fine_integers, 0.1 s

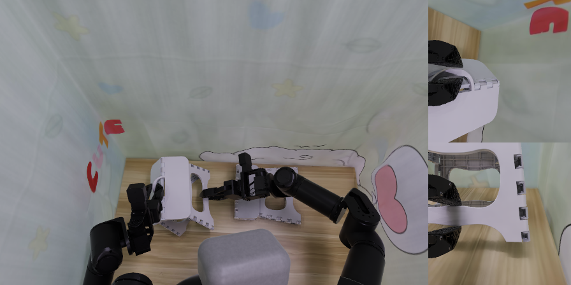R 387 101 107, -5 80 -60, 6 -60 -80, 34. L 376 271 253, 78 5 -62, 10 -99 5, 16. Camera 65 39 1276, 43 3 -90, 5 -100 -1
38709,10068,10673,-22175,-886,251,3380,37643,27099,25301,-28191,-1759,-13716,1571

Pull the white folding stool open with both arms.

38333,11862,7954,-21084,-486,292,0,38369,25351,24733,-27969,-613,-13648,0
